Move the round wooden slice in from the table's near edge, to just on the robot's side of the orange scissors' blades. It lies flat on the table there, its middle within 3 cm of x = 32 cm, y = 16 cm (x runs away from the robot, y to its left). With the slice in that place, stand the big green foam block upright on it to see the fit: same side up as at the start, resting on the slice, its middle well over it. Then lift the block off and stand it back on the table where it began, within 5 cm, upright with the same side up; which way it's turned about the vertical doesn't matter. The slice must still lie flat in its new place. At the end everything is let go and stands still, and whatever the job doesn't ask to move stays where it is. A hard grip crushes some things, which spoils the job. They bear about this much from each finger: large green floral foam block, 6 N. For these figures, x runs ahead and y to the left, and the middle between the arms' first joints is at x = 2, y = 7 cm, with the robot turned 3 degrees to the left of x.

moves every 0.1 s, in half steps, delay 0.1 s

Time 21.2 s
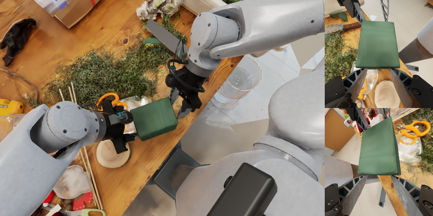C576 R509658287466578448470544585054e605584323 L481658277547587518535500407050e432564201

R473498480 L479502481
R472498481 L479500481
R472498481 L479500481e501490482
R472498481 L477500482e503490483
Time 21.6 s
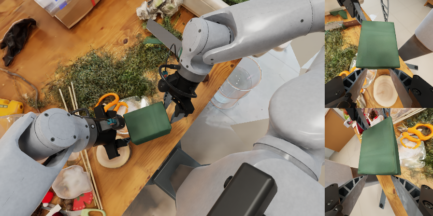C576 R505658284467578448470544585054e601587326 L476658274547587518535500406050e432564197

R472498481 L476502480
R470498482 L476502480
R470498482 L477502482
R471498484 L478500484
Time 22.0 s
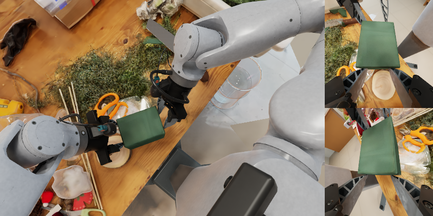C576 R500658280467578448470544585054e596590329 L471659270547587518535500406050e432563193

R471498484 L477500482
R471498484 L475502483
R468498483 L475502483
R468498483 L475502483
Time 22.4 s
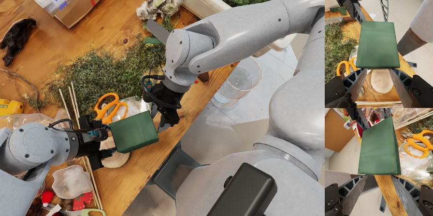C576 R495658277467578448470544585054e591594331 L466658267547587517535500406050e432563189

R468498483 L476500480
R470498482 L476500480
R470498482 L477502482
R469498485e462500513 L478502484
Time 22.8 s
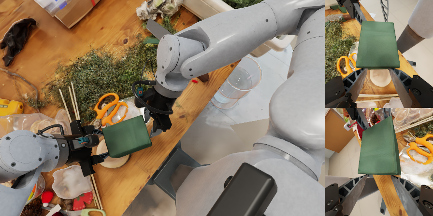C576 R490658273467578447470544585054e585597334 L461658264547587517535500406050e432563186

R469498485e461496514 L477502482
R468496486 L475500483
R467498485 L474502482
R468500483 L474502482
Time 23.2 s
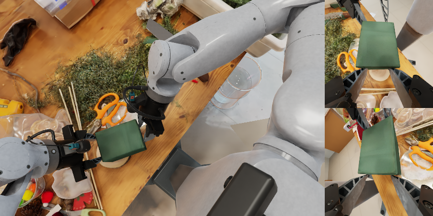C576 R485658270467578447469544584054e578597336 L456658261547587518535500406050e432564183

R468498483 L476502480
R469498485e460490509 L477502482
R469500485e457486509 L477504482
R469502488 L477506485
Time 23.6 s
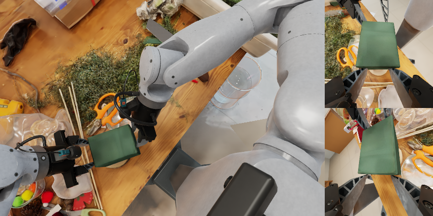C576 R481658267467578447469544584054e571598337 L452658257547587517535500406050e432564180

R477502492 L485506489
R481506494 L490510490
R483510493 L489514488
R483510493e475490503 L492516489
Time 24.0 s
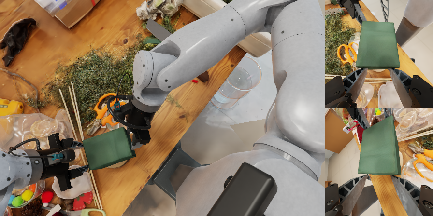C576 R477659265467578447469543584054e566597338 L448659256546587518535500406050e432565178

R485514493e478486504 L494518492
R486514498 L495518494
R489514498 L497518492
R492510499 L498516494
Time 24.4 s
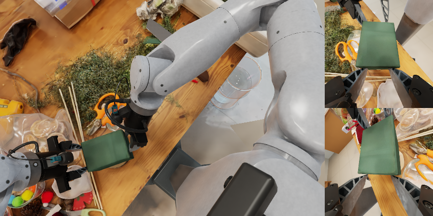C576 R476662264467578447469544584054e563596338 L446662254546587518535500406050e432566178

R492510499 L501516494
R493512500e488492501 L500516497
R493512500e488490501 L502516496
R492508503 L500512497
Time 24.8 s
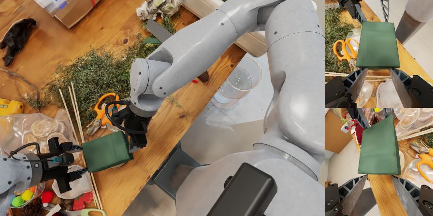C576 R475664263467578447469544584054e561596338 L446664254547587518535500406050e432567179

R494506502 L502512496
R494506502 L503512498
R496506501 L503512498
R497504502 L500508497
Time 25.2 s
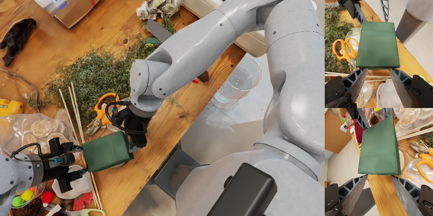C576 R475665263467578447469544584053e561596338 L446666254547587518536500407050e431567179

R500502503 L498506494
R501500504e498486501 L496504495
R502502503e500486503 L494504495
R503502508 L493506493
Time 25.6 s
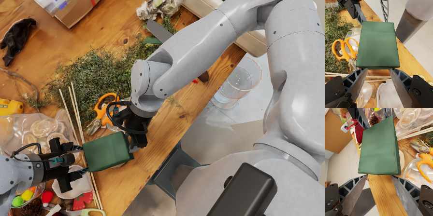C576 R475665263466578447469544584053e561595338 L446666254547586518535500406050e431568179

R504502505 L493506493
R505504506 L493506493
R506504508 L490506493
R506504508 L490506493
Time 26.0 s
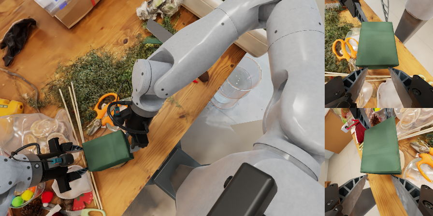C576 R476665263466578447469544584053e562594338 L445666254547586518535501406050e431568179

R506504508 L490506493
R506504508 L490506490
R506504508 L491506491
R505506506 L491506491
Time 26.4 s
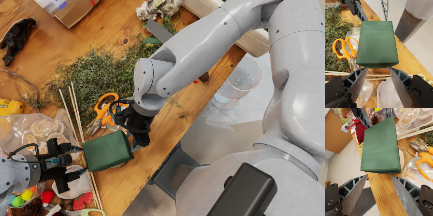C576 R477665264466578447469544584053e563594338 L444666253547586518535501406050e431568179

R504506505e497490502 L493506493
R501506504e496490501 L495506494
R501502504 L495506494
L495506494
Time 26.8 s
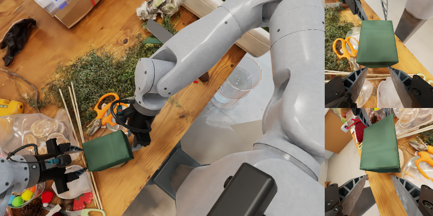C576 R477665264466578447469544584053e563593338 L444666253547586518535501406050e431568179

R501504502 L496504495
R500504503 L498502497
hold
hold
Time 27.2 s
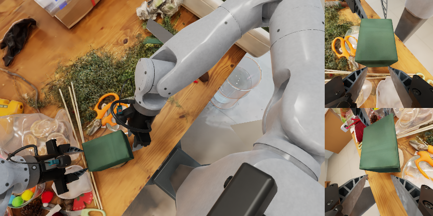C576 R477666264466578447469543585053e563593338 L444666253547586518535500406050e431568179

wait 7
R494498499 L506500505
R490496500 L510500510
R493496500 L511498509
R493498497 L513498508
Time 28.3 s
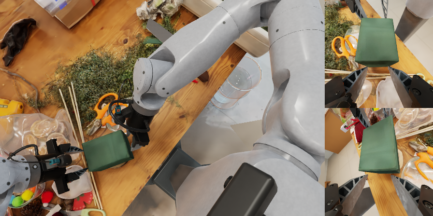C576 R476665265466578447469543585053e562593338 L444667253547587518536500407050e431568179

R492498496 L515498507
R492498496 L513498508
R493500497 L512498506
R496496498 L508494504
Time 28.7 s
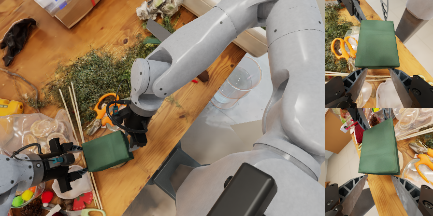C576 R475665264466578448469543585053e560593338 L445667254547587517536500407050e431568180

R497490500 L508488504
R498480501 L509480506
R501474502 L510472507
R505472506e511476502 L513470511
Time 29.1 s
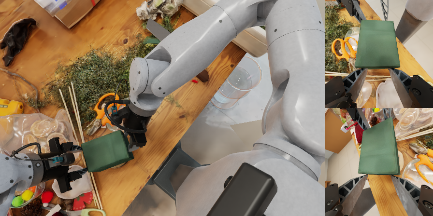C576 R475663264467578447469544584053e560592338 L446665254546587517536499407050e431567179

R509472509e516476501 L517472513
R503482508 L513482511
R500492503 L509492506
L508496504
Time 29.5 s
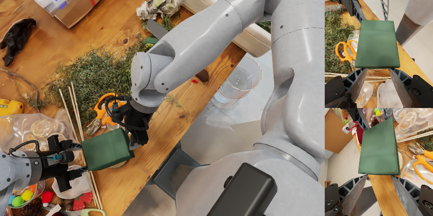C576 R476660265467578448469543585053e562589339 L447661255546587517536500407050e432565179

L508496504
L508496504
L508496504
L508496504
L507496503
L504498502
L504498502
L504498502
L504498502
L504498502
L504498502
L504498502
L504498502
L504498502
L504498502
R506492505 L513494508
R515488511 L522488514
R519488516 L526488518
R520490518 L527490520
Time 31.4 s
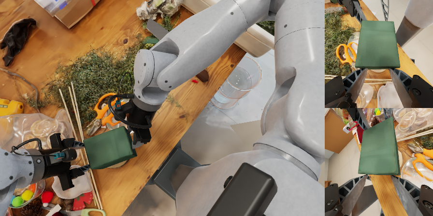C576 R478658266467578447469543584053e565588339 L450660256547587517536499407050e432565179

R523494518 L528494519
R523496518 L530498518
R525498517 L530498518
R525498517 L530500518
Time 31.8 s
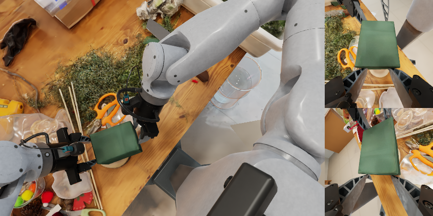C576 R483658270467578448469543585053e572587338 L454659260546587518536500407050e432564182

R525500517e530486493 L530500518
R523500515e530486493 L530500518
R520496518 L528500519
R519496516 L526500516
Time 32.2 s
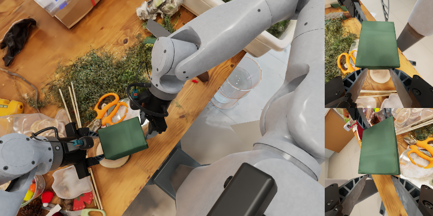C576 R488658273467578448469543585053e579586336 L459659263546587518536500407050e432563185

R521498515 L528500514
R523498515 L529500516
R525498517 L530500518
R523498515 L530502518
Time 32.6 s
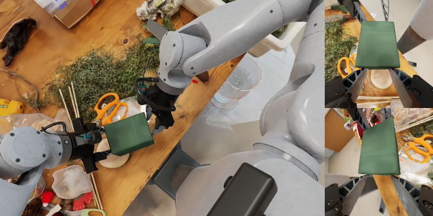C576 R493657276467578448469543585053e586586334 L464658266546587518536500407050e432563188

R523500515 L530502518
R523500515 L532500517
R525498517 L532500517
R522498514 L528500514
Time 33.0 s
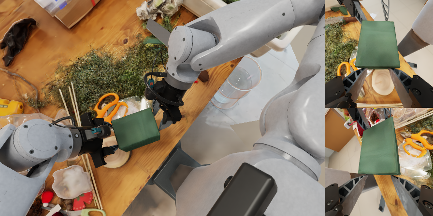C576 R498658280467578448468543585053e592586331 L469659270546587518536500407050e432563192

R522498514 L528500514
R522498514 L529500516
R523498515 L530500518
R523500515 L530500518
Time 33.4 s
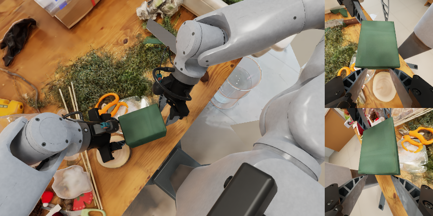C576 R502657283467578448469543585053e598586328 L473659273546587518536500407050e432563196

R523500515 L530500518
R525498514 L530500518
R526498516 L530500518
R521498515 L526500516
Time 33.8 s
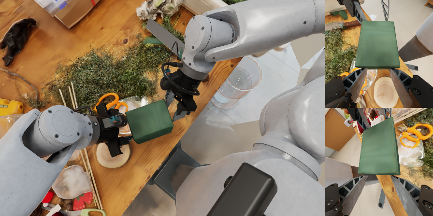C576 R507658286467578448468543585053e604587324 L478659276546587518536500407050e432563200

R519498513 L526502516
R523500515 L529500516e508494529
R525500517 L530500518e508494529
R523500515 L528500519
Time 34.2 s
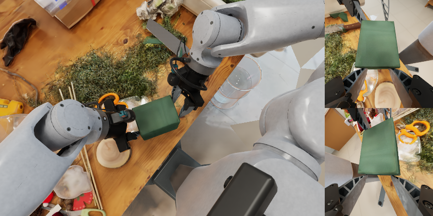C576 R512657289467578448468543585053e609587320 L483659279547587518536500407050e433563204

R523498515 L528500519
R523498515 L528500519
R523500515 L528500519
R519500513 L525500517
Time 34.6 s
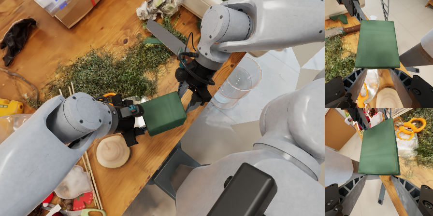C576 R517657292467578448469543585053e613588316 L488659282546587518536500407050e434562209

R521500515 L527500517
R523500515 L528500519
R525500514 L528500519
R523500515 L528500519
